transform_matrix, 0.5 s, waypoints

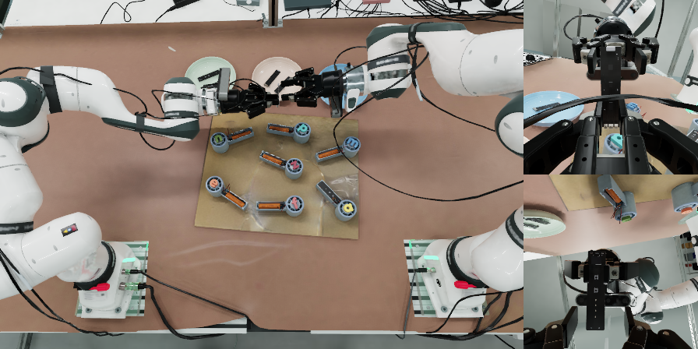R 489 -24 230, -1 99 -16, -98 2 18, 54. L 488 2 183, -1 -100 5, -98 2 18, 20. Camera -68 26 1037, 34 2 -94, -1 -100 -3
right matrix: -0.184 -0.983 -0.012 0.489 -0.164 0.019 0.986 -0.024 -0.969 0.184 -0.165 0.230; gripper: 0.054
left matrix: 0.181 -0.983 -0.011 0.488 0.049 0.021 -0.999 0.002 0.982 0.180 0.052 0.183; gripper: 0.020

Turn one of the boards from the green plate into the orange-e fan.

right matrix: -0.184 -0.983 -0.013 0.494 -0.172 0.020 0.985 -0.017 -0.968 0.183 -0.173 0.224; gripper: 0.000
left matrix: 0.181 -0.983 -0.011 0.488 0.051 0.020 -0.999 0.002 0.982 0.181 0.054 0.183; gripper: 0.000
